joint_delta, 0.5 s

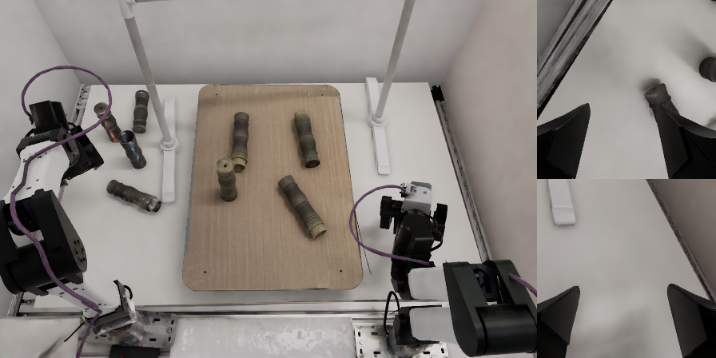R joints 3 77 3 57 25 -8, 297 -347 79, 90 -32 -28, -25 -93 26, 89. L joints 25 90 63 -31 -10 -15, 328 470 131, 40 38 -83, 66 -75 -2, 67. Camera -141 -3 961, 50 1 -87, 5 -100 1

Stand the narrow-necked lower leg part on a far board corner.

L426419413465511185499
